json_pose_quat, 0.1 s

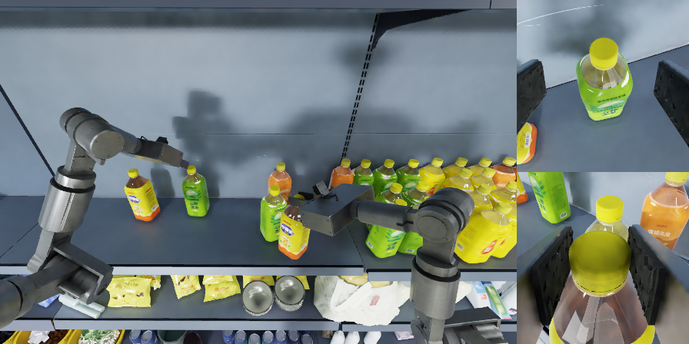R 532 -121 247, 72 54 -43, 60 -80 -1, 31. L 686 255 274, 68 -25 -69, -35 -94 -1, 67. Base. Head 0 34. Camera 57 0 653, 83 -2 -55, -2 -100 0
{"right": {"position": [0.532, -0.121, 0.247], "rotation": [0.171, -0.803, -0.266, -0.505], "gripper": 0.031}, "left": {"position": [0.686, 0.255, 0.274], "rotation": [0.067, 0.905, -0.166, 0.386], "gripper": 0.067}, "base": [0.000, 0.000, 0.000], "head": [0.000, 0.591]}

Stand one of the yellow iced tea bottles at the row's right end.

{"right": {"position": [0.548, -0.152, 0.246], "rotation": [0.145, -0.815, -0.231, -0.511], "gripper": 0.000}, "left": {"rotation": [0.067, 0.905, -0.167, 0.386], "gripper": 0.066}, "head": [0.000, 0.590]}
